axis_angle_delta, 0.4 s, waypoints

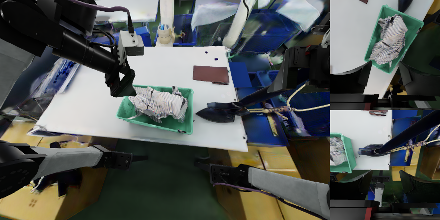R 280 -345 294, 44 0 -90, 3 -100 2, 87. L 274 155 287, 28 -55 -79, -92 -39 -5, 86. Camera 52 -8 567, 41 10 -91, 12 -99 -6

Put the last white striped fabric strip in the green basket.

right position: 0.0 0.0 0.0
left position: 0.3 -0.8 2.1; rotation: -0.19 -0.02 0.98 10.5; gripper: 8.7
